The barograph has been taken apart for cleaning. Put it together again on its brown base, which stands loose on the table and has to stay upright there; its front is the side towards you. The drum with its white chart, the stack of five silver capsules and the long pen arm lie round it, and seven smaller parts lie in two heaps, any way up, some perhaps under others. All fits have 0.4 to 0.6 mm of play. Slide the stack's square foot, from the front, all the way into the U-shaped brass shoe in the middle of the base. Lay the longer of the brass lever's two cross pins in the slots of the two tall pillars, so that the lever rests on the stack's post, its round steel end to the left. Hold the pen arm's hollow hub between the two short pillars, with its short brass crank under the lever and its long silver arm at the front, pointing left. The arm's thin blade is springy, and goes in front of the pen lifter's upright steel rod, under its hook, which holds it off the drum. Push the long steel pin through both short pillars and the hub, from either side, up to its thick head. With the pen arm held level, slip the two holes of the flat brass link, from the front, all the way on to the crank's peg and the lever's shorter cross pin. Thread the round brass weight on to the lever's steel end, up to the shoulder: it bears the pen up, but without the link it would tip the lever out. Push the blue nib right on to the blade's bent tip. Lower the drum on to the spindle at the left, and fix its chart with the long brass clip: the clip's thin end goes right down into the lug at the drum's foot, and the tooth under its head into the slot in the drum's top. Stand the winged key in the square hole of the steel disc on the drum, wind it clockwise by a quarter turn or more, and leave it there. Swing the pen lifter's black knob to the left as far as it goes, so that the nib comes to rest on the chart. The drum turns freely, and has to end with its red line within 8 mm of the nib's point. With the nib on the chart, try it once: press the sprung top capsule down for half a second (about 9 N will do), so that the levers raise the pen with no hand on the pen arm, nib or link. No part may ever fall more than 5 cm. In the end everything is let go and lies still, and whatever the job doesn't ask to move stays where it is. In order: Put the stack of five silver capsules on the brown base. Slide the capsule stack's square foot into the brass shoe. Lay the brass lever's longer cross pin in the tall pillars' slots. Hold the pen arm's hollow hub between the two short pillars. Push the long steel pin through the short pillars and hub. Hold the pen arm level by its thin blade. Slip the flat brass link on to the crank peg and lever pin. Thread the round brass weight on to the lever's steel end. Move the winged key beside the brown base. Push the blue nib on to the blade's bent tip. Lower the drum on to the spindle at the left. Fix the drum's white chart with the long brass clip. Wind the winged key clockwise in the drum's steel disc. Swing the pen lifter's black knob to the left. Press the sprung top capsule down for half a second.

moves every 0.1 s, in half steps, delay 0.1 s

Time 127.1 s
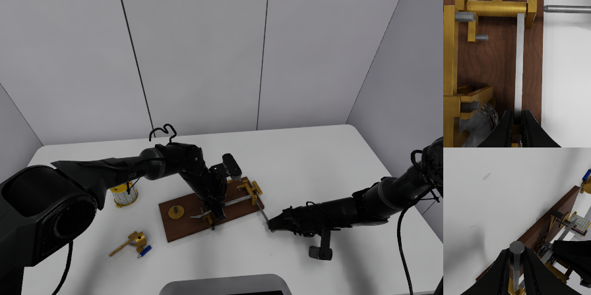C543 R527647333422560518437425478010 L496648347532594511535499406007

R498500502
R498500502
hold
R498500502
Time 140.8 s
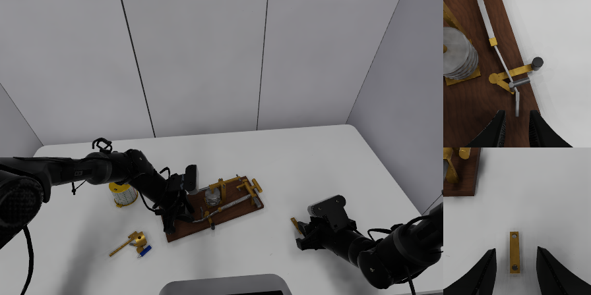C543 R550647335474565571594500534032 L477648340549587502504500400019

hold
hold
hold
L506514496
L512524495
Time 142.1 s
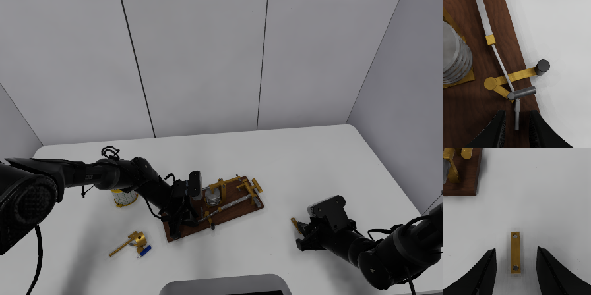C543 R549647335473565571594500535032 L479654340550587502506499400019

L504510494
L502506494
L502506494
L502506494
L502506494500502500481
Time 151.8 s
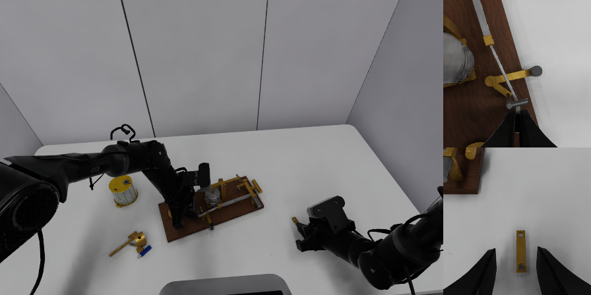C543 R549648335472565571593501536033 L479647339535594496506494400003

R504522532506504498500
R502526526
R502526522
R499522518
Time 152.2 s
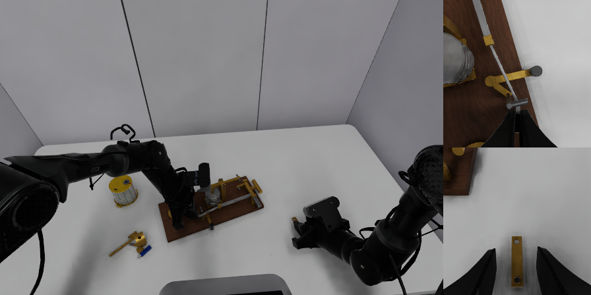C543 R549653339473564572594501535033 L479647339535594496506494400003

R495518514504498498500
R493514510
R495514508
R497516508500500498500
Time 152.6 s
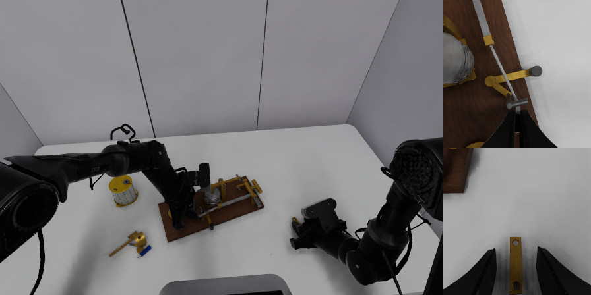C543 R548655340472563573594500535033 L479647339535594496506494400003

R497516508
R498510504498500498500
R500508500
R500506500
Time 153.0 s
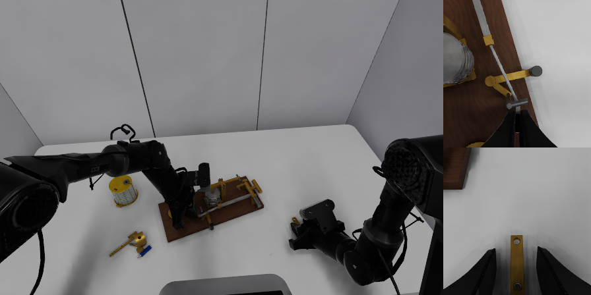C543 R548657341473563572594501535033 L479647339535594496506494400003

R500506500
R500504500498500500467
R500504500498500500467
R500506500498500500483
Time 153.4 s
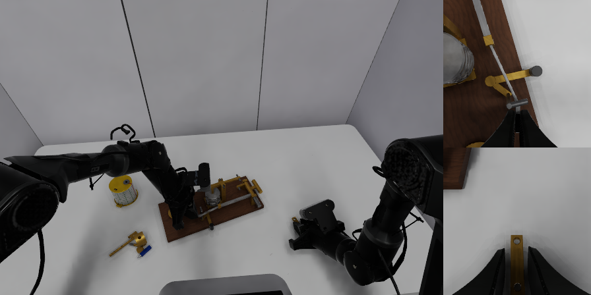C543 R548657341473563572594501535009 L479647339535594496506494400003

R500506500
R500504500
hold
hold
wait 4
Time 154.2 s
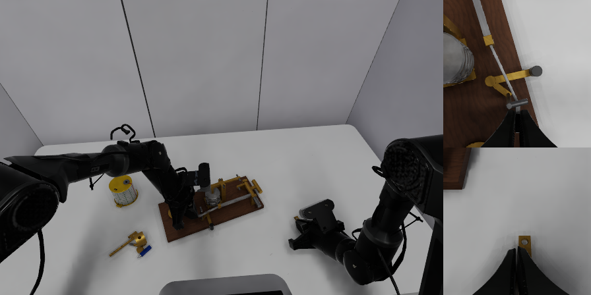C543 R548657341472564572594501535000 L479647339535594496506494400003

hold
R500502498498500500533
R500502498498500500533
R502502498498500498522
R502502498
hold
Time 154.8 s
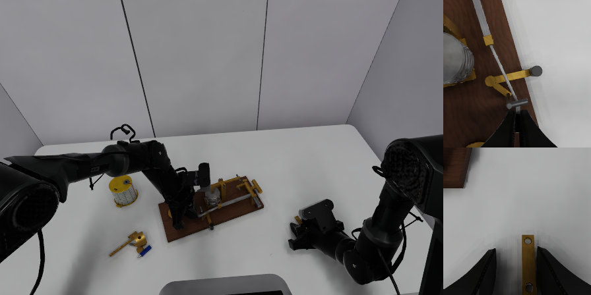C543 R548658341472564571593501536032 L479647339535594496506494400003

hold
hold
R507478484500502502500
R512458469496502502500
R512440467498500500500
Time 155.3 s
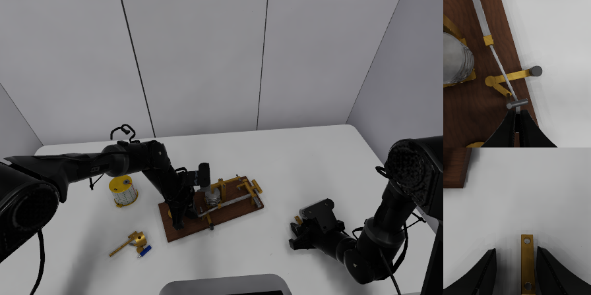C543 R549656340473564572594501535032 L479647339535594496506494400003

R510438471500498498500
R505460480
R501482490
R498496494
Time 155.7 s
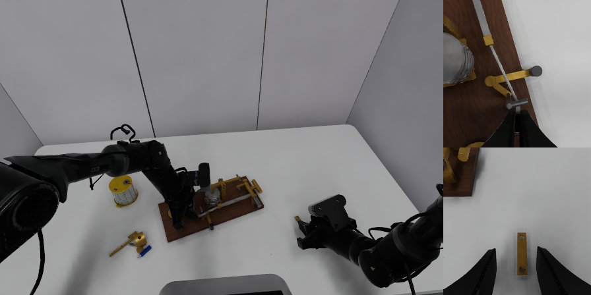C543 R550647336473565571594500535032 L479647339535594496506494400003

R498498496
R498496498
R498496498
hold
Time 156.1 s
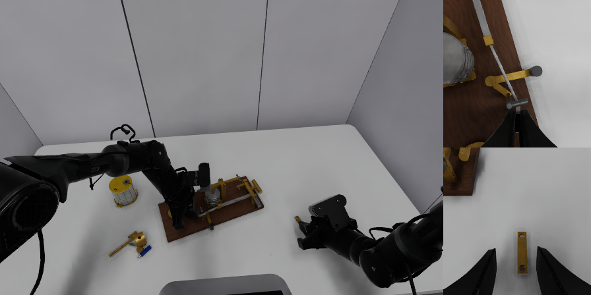C543 R550647336473565571594500535032 L479647339535594496506494400003

hold
hold
hold
hold
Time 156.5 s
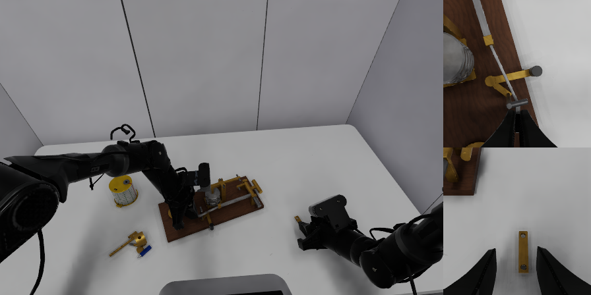C543 R550647335473565571593500536032 L479647339535594496506494400003

R503514516504504500500
R506526531506506500500
R506522533506504500500
R505520534508504499500
R506522531506504498500
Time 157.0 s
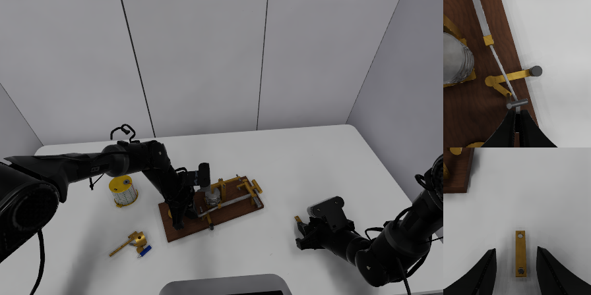C543 R551651338474565571594501534032 L479647339535594496506494400003

R504522526506502498500
R498518522
R495514518
R495510516504498498500
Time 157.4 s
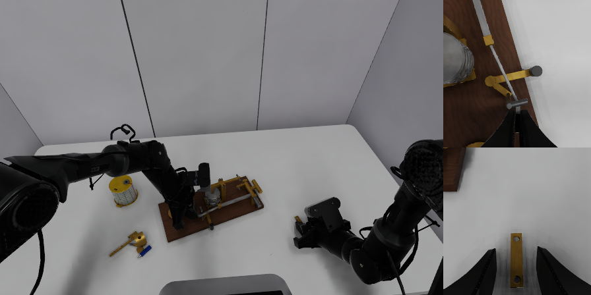C543 R551655340474564572594500533032 L479647339535594496506494400003

R495510514
R497514512
R495512510
R496506506502500500500
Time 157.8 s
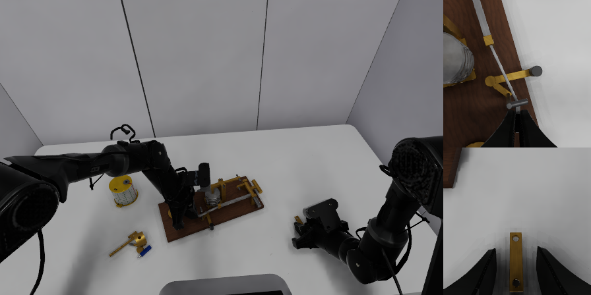C543 R551657341474564572594500533032 L479647339535594496506494400003

R498502504500500500500
hold
R500500504
R498500504500500500468
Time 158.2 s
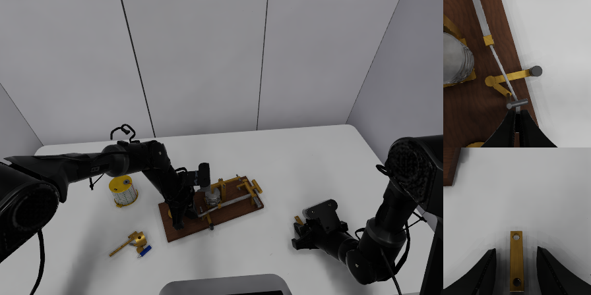C543 R550658341474564572594500533032 L479647339535594496506494400003

R498500504500500500468
R500500504500500500483
R500500504500500500491
R500500502500500500491
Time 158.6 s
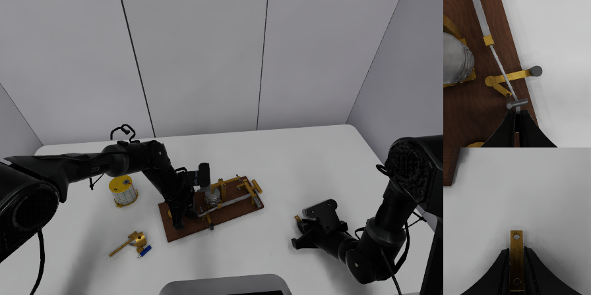C543 R550658341474565572594500533010 L479647339535594496506494400003

R500500500500500500491
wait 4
R494470500500496498491
R490442497500492498491
R476432502505472480491
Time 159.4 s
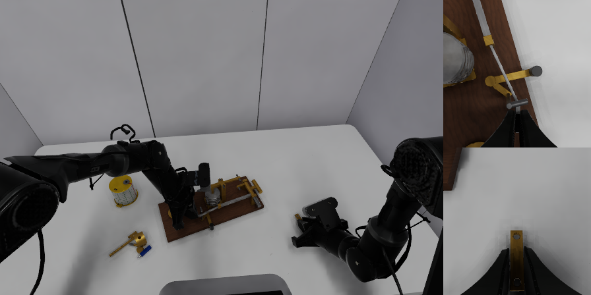C543 R550655342474564572594500534010 L479647339535594496506494400003

R463438507511454465491
R455450513516442451491
R453458515518438447491
R455468515520440447491
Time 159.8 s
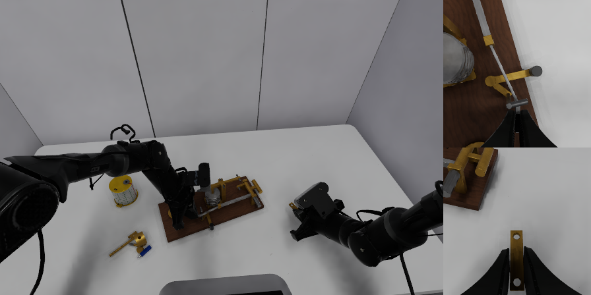C543 R545644344469565570582482554010 L479647339535594496506494400003

R457472513520440447491
R459476513522440447491
R461476513522440447491
R463478515524440448491
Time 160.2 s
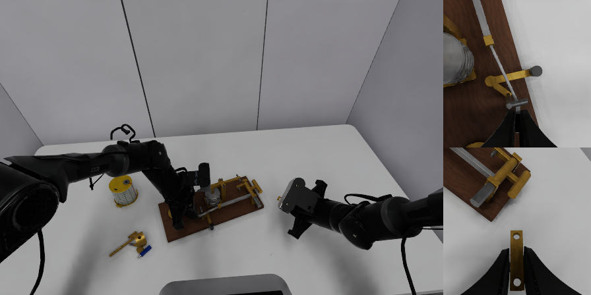C543 R538640346465567566556458572010 L479647339535594496506494400003

R463480515524440448491
R465488513524442446491
R465496511522442445491
R467496514524442446491
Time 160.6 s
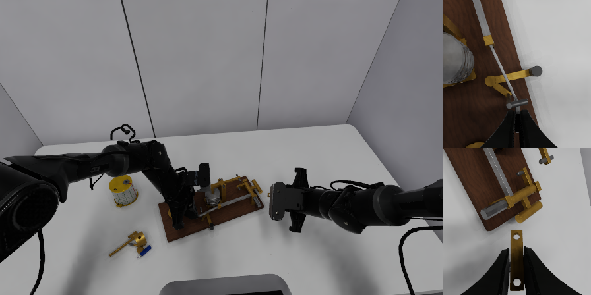C543 R532637349463570562509437577010 L479647339535594496506494400003

R469496516524442448491
R469498514524442446491
R469498514524442446491
R471500512524442446491
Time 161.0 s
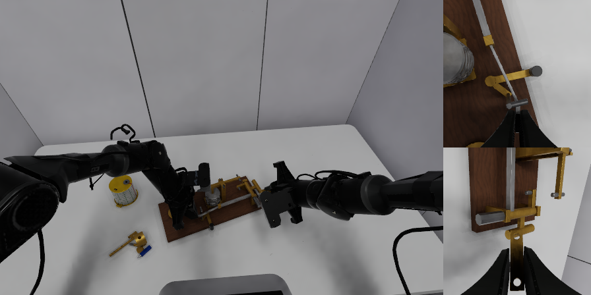C543 R526635352464572559466430563010 L479647339535594496506494400003

R471502512524444446491
R473504514524444446491
R473504514524444446491
R475504514526444446491
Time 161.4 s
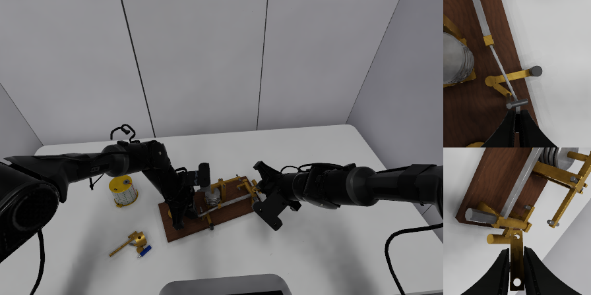C543 R521634354466574558430439537010 L479647339535594496506494400003

R475506514526444446491
R475508514524444444491
R477508514524446444491
R479512510524446444491
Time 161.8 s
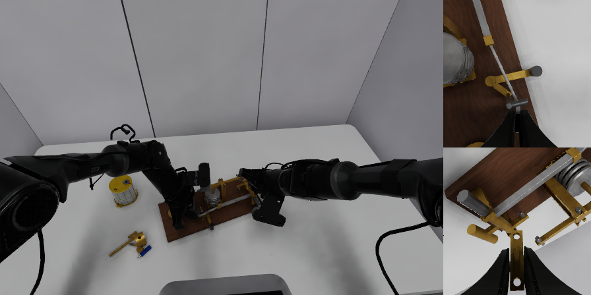C543 R517634356469575558409459504010 L479647339535594496506494400003

R481516511522448443491
R481522509520450445491
R481524507518452447491
R486518503510468467491
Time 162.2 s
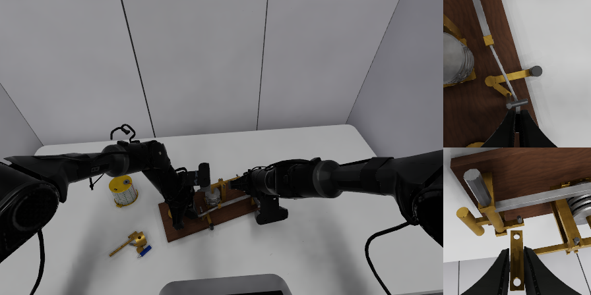C543 R513636358474576559405488473010 L479647339535594496506494400003

R490512499505482484491
R496508500500494494491
R498506500
R500508502
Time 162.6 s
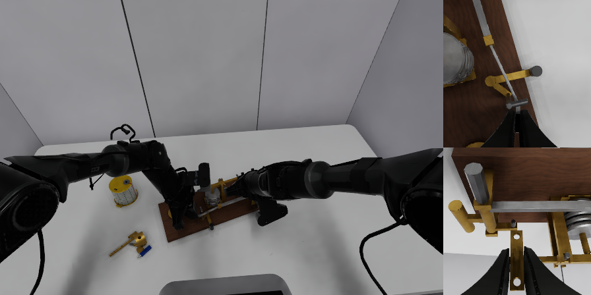C543 R511637358474577559408498462010 L479647339535594496506494400003

R500506502
R502506500
R502506500
R502506500
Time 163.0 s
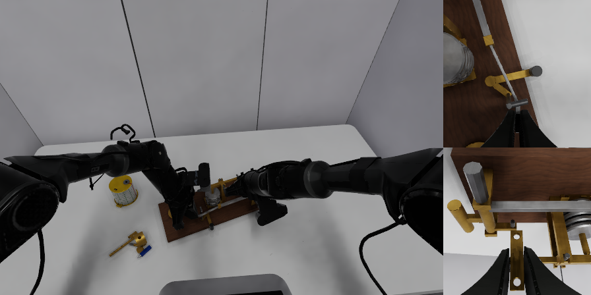C543 R511637358474577558408498462010 L479647339535594496506494400003

R502504500
hold
hold
hold
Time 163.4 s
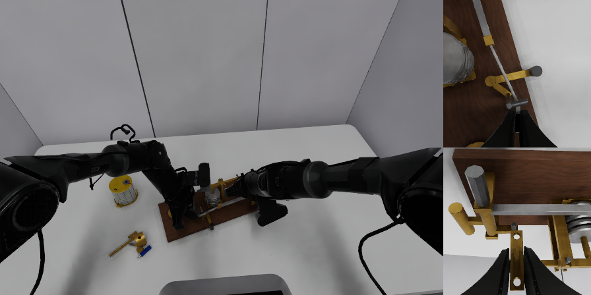C543 R511638358475577558408499462010 L479647339535594496506494400003

R502512498500500502491
R504522496498502504491
R504526494496502504491
R505528492
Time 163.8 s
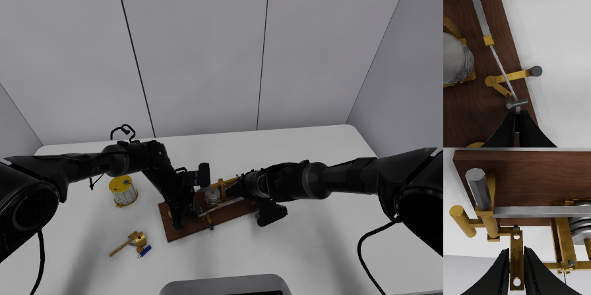C543 R511639358475577559407498463010 L479647339535594496506494400003

R505524492
R504522494
R500514498
R496508502
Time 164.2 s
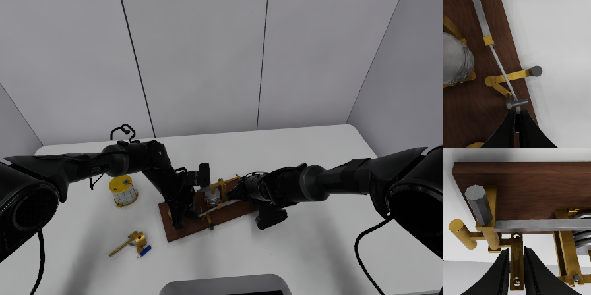C543 R512642358475577559407498463010 L479647339535594496506494400003

R494502504
R496498504500498500491
R498498502502498500491
hold
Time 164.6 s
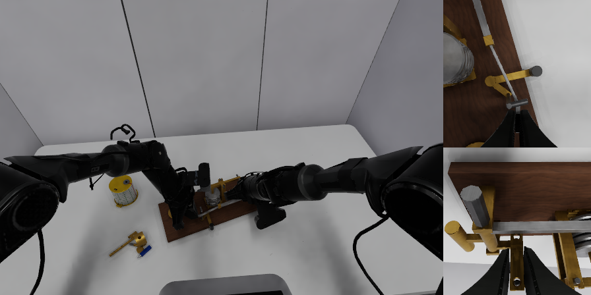C543 R511642359475578558407498463010 L479647339535594496506494400003

hold
hold
R500504496
R500504496
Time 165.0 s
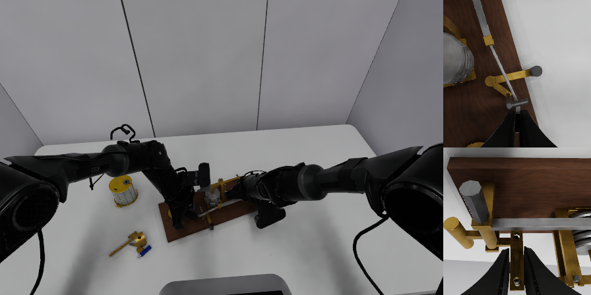C543 R511642359475577559407498462010 L479647339535594496506494400003

R500504496
R500502496
hold
hold
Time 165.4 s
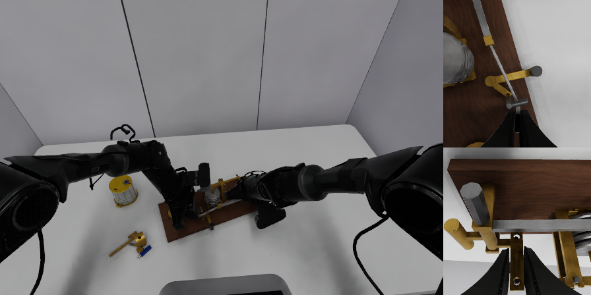C543 R511642359475577559407498462010 L479647339535594496506494400003

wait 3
R500500502
R500500504
R498500504
R498500506
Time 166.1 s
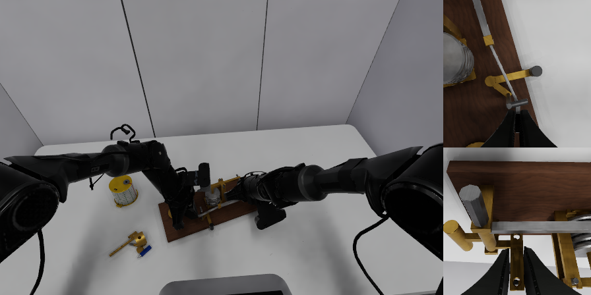C543 R511642359474577558408498462010 L479647339535594496506494400003

R498498506
R497498508
R497496508
R497496508
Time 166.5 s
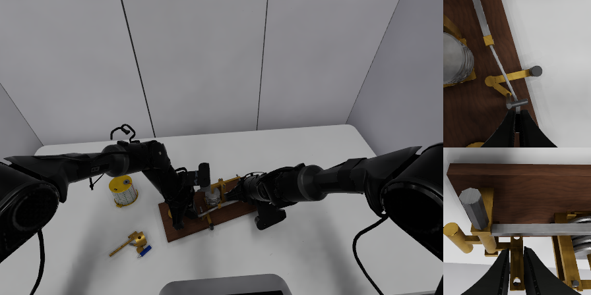C543 R511643358475578558407498462010 L479647339535594496506494400003

R497496510
R497496510
R497496508
R500498506
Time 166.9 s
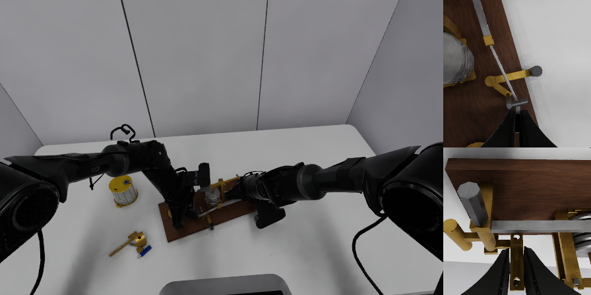C543 R510642359475577558408498462010 L479647339535594496506494400003

hold
R500500502
R498500502
hold
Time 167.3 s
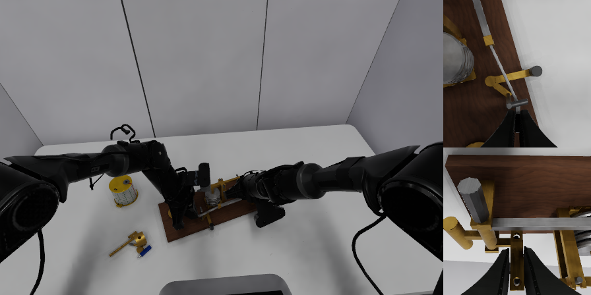C543 R511642360475577558407498462010 L479647339535594496506494400003

R498500502
hold
R498500502
hold
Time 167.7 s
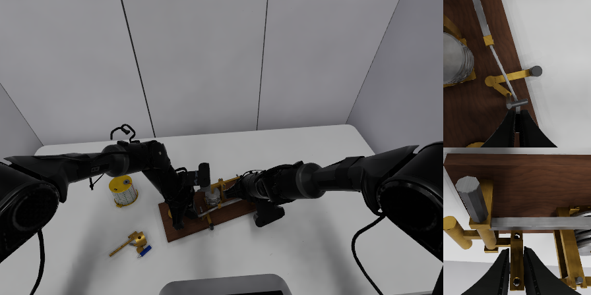C543 R510642360475577558407498462010 L479647339535594496506494400003

R500500502
R500500502
R500500504
hold
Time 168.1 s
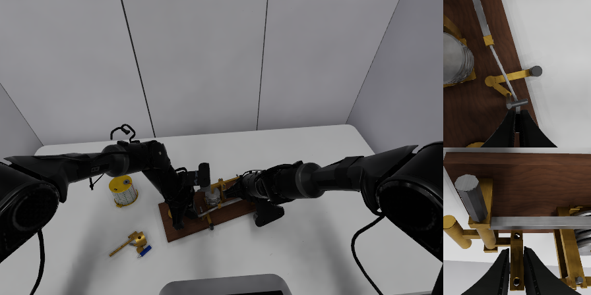C543 R510642360475577558407498462010 L479647339535594496506494400003

R498498506
R497498508
R497498510
R495498510
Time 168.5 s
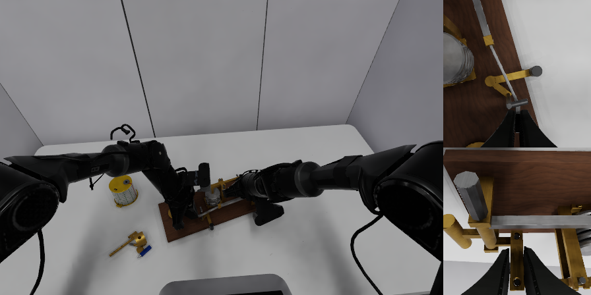C543 R510642361475577558407498462010 L479647339535594496506494400003

R495498510
R495498512
R497498508
R500498504
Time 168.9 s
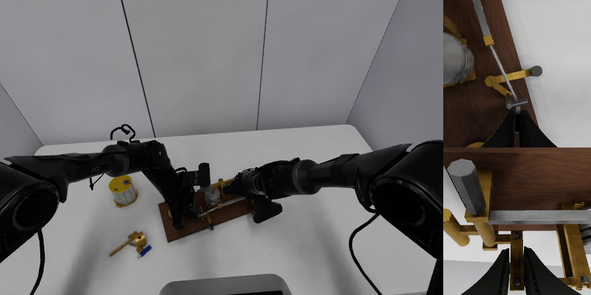C543 R509643363475577558407498462010 L479647339535594496506494400003

hold
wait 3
R500500500
hold
R500500498
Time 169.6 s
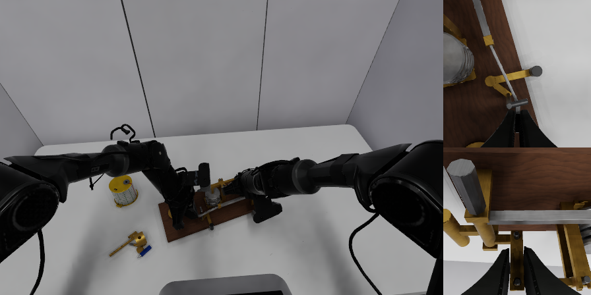C543 R509643363475577558407498463010 L479647339535594496506494400003

R500498496
R500498494
R502498494
R502498494
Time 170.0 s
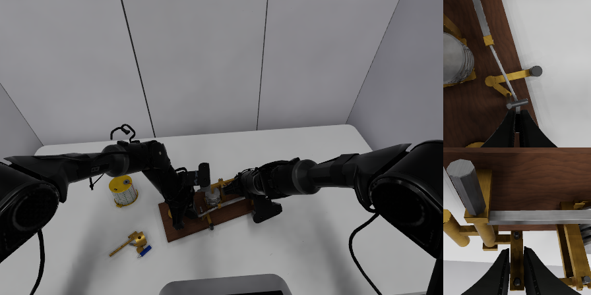C543 R509643363475577558407498463010 L479647339535594496506494400003

R502498494500498500514
R502498494500500500509
R502498494500500500505
R502498494
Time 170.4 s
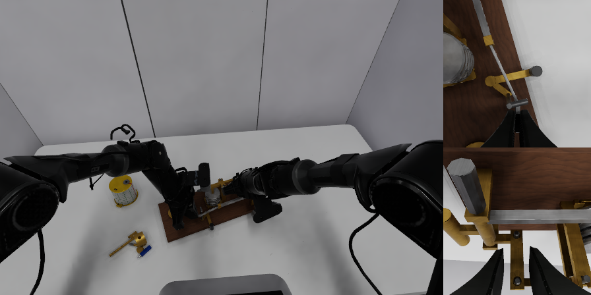C543 R509642363475577558407498463019 L479647339535594496506494400003

R500500494
R500500496
hold
R503488482498498498500
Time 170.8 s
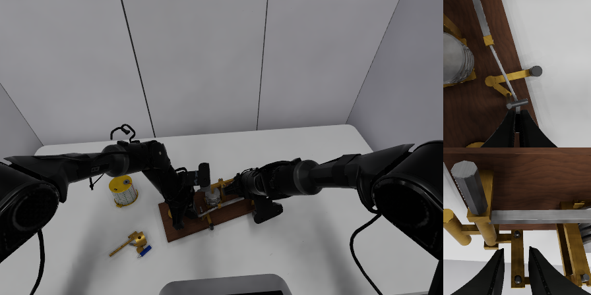C543 R510642362475577558407498463019 L479647339535594496506494400003

R508474469
R521460459496506500500 L496522504503498492498
R535452456494514502500 L491542507505494484498
R564476471484538505500 L498542506508498479498
